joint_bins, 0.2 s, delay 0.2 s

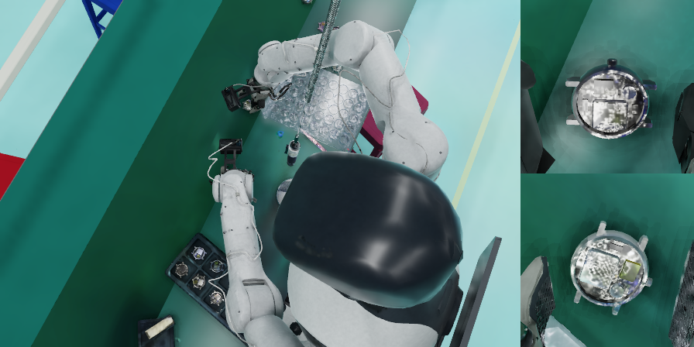R joints -6 -38 -40 -61 -16 -26 12, 447 -396 14, 25 27 -93, 74 -67 1, 59. L joints 47 -105 -27 -47 68 -9 -54, 375 -162 15, 17 -34 -92, -90 -44 0, 62. Camera 176 90 1372, 10 -21 -97, -91 -43 0

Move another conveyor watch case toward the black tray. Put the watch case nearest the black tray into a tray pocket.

128 129 128 127 128 129 128 54 127 127 127 130 127 127 128 53
